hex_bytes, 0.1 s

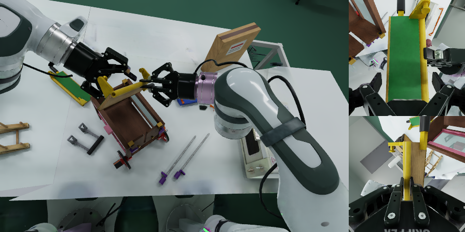R -7 456 324, -91 35 21, 12 71 -69, 15. L -54 452 293, 83 52 -21, 56 -76 33, 87. Camera 868, 17 89 43, 98 -19 0

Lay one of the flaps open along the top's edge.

800800800800800800FFF800801815800800800000
